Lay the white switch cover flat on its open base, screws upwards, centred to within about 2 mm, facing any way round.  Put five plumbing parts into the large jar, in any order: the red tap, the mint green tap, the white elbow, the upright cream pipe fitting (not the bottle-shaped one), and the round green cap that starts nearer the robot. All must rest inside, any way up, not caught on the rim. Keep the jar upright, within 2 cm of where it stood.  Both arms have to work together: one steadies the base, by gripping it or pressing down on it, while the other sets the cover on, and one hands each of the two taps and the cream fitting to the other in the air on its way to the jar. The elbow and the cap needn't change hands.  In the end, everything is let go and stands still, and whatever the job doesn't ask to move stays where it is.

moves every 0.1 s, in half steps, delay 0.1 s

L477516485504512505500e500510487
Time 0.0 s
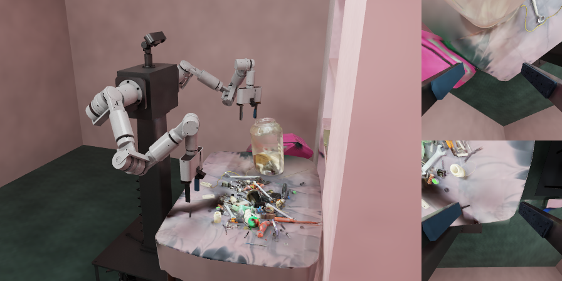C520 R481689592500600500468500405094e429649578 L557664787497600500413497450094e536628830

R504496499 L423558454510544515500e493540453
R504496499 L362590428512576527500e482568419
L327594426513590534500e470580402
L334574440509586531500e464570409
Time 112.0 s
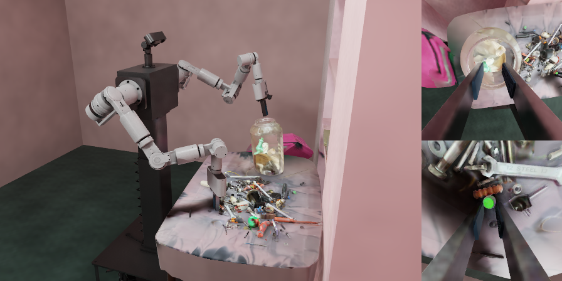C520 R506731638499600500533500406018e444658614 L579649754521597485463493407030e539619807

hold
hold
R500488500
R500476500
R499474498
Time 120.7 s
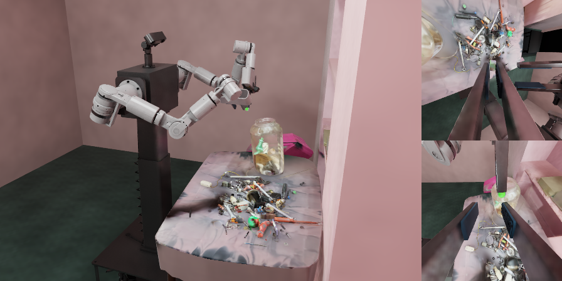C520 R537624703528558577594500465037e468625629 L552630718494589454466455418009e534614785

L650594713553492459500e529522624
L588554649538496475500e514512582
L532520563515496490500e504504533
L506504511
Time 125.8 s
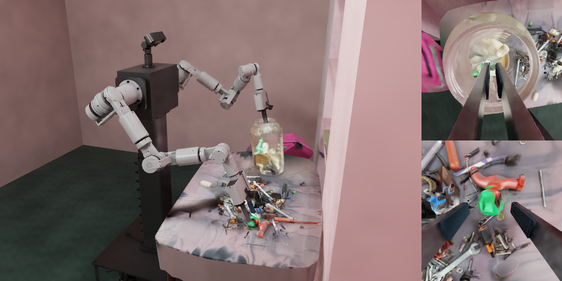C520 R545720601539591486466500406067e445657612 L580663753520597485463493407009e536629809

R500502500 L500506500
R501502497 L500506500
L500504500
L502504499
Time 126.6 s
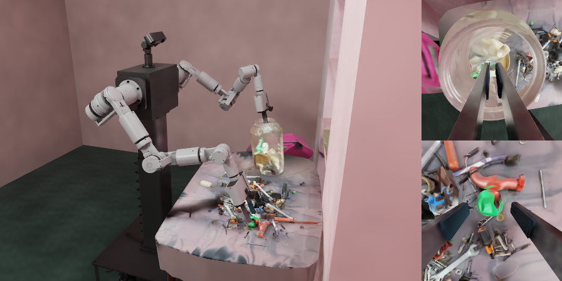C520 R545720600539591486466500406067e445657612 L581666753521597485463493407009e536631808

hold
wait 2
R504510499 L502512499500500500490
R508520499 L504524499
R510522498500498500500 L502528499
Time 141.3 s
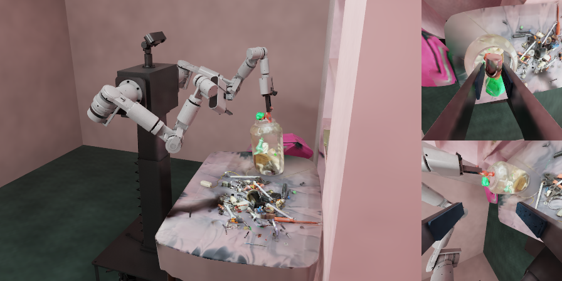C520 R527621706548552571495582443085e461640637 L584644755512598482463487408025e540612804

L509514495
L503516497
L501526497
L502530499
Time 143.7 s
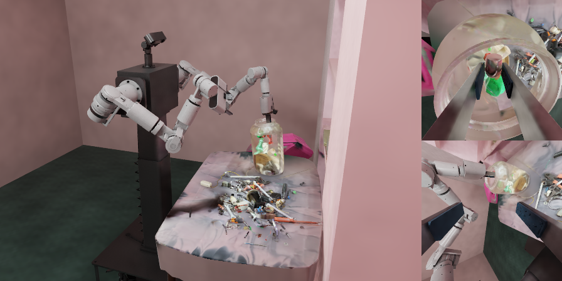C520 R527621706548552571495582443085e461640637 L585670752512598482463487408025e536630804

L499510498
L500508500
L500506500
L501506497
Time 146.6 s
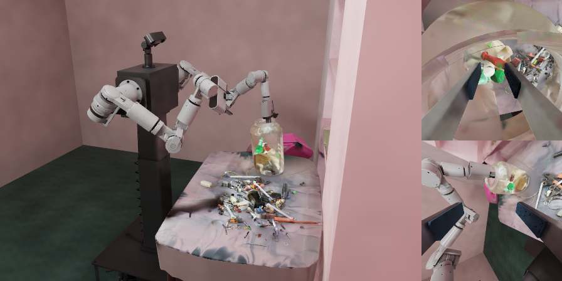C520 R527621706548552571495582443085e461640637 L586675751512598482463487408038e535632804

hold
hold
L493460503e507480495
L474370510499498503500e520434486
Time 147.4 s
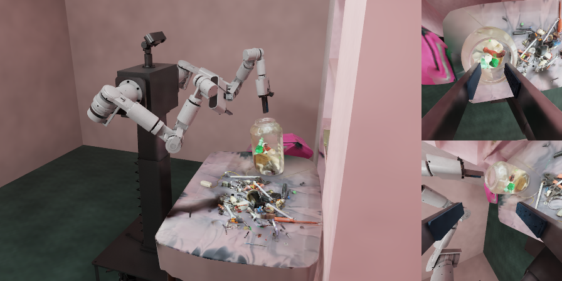C520 R527621706548552571495582443085e461640637 L579644755512598483463488408038e539616802

hold
hold
hold
hold
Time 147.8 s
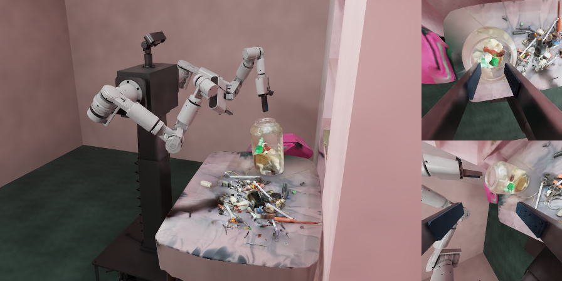C520 R527621706548552571495582443085e461640637 L578643755512598483463488408038e539615801

hold
hold
hold
hold
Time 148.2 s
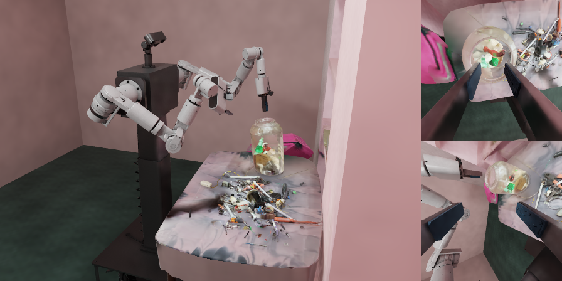C520 R527621706548552571495582443085e461640637 L578643755512598483463488408038e539615801

hold
hold
hold
hold
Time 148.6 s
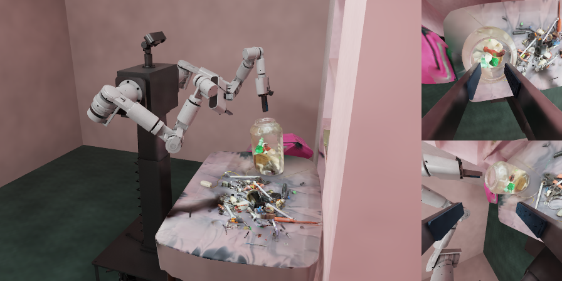C520 R527621706548552571495582443085e461640637 L578643755512598483463488408038e539615801

done
